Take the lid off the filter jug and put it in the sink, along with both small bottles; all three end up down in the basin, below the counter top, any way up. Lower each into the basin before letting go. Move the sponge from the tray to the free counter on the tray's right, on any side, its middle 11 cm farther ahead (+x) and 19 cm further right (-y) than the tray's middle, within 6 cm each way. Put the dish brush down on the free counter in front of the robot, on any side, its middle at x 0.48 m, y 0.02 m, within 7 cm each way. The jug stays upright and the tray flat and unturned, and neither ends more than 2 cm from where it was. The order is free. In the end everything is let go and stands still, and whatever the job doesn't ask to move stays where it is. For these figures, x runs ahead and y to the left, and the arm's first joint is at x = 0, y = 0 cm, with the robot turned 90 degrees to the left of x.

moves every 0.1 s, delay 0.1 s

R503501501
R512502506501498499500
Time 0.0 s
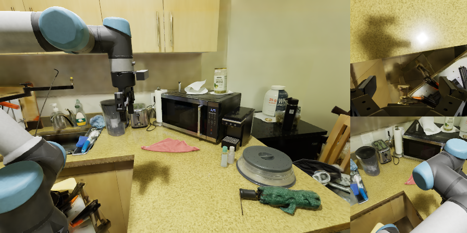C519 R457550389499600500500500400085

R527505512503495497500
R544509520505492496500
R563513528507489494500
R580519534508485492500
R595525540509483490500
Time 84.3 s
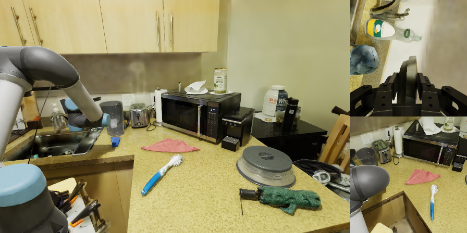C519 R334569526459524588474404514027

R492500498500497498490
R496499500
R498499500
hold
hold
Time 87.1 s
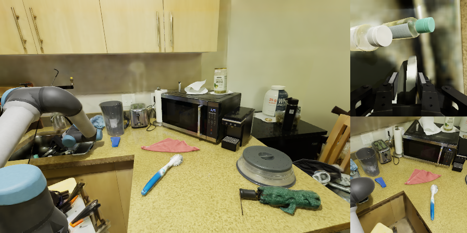C519 R277650505421562495438422510026

R498508496
R499506497
R500505498
R500504498
R501503499
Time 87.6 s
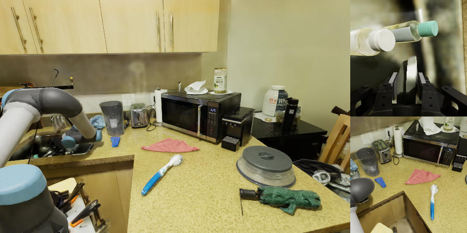C519 R276652504421561493439422510026

hold
hold
hold
hold
R500500500500500500533
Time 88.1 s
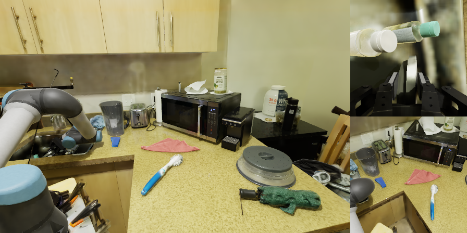C519 R276652504421561493439422510026

R500499500500500500533
R500499500500500500533
R500499500500500500533
R500499500500500500527
R500499500500500500512
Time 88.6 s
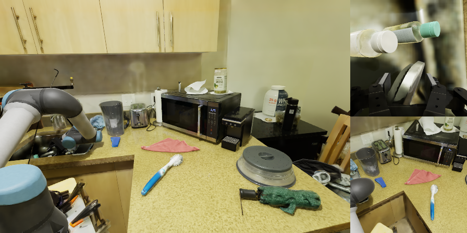C519 R276652504421561493439422511054

hold
hold
hold
hold
hold
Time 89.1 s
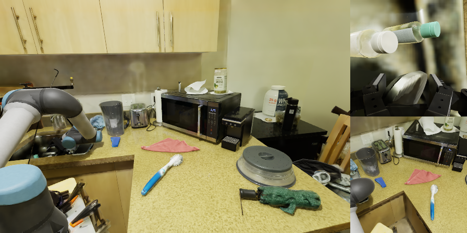C519 R276652504421561493439422511060

hold
hold
R509485501
R518471502
R525455501497504497500
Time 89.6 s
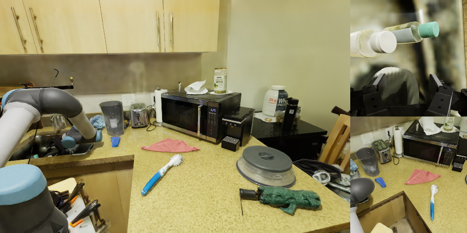C519 R276651504421561493439422511060

R530444500495508495500
R531437497491514492500
R532433494488518489500
R531430492486522487500
R531429491484524486500
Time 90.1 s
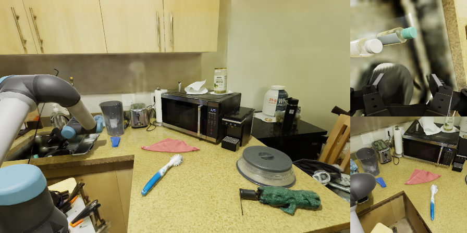C519 R284635503424565496436427522060

R531428490484525486500
R531427490484526486500
R524445492488520489500
R517463494491514493500
R511479497495508496500
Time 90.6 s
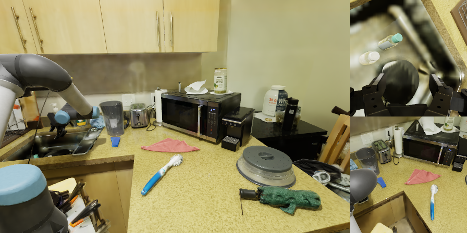C519 R293614500434575503435441548060

R506490499497504498500
R504496500
R502499500
hold
hold
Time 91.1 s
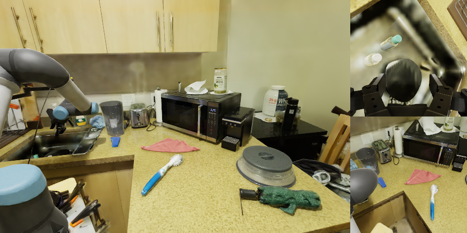C519 R295610500436577503437445554060

hold
hold
hold
hold
hold
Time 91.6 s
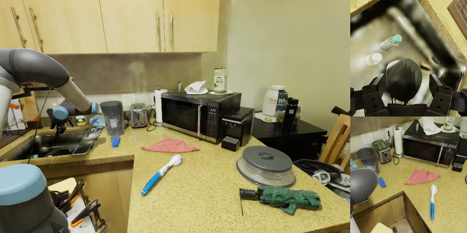C519 R295610500436577503437445554060

hold
hold
hold
hold
hold
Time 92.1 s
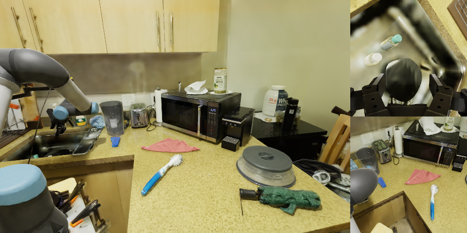C519 R295610500436577503436444554060

hold
hold
hold
hold
hold
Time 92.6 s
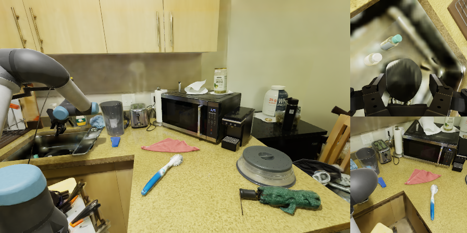C519 R295610500436577503436444554060

done
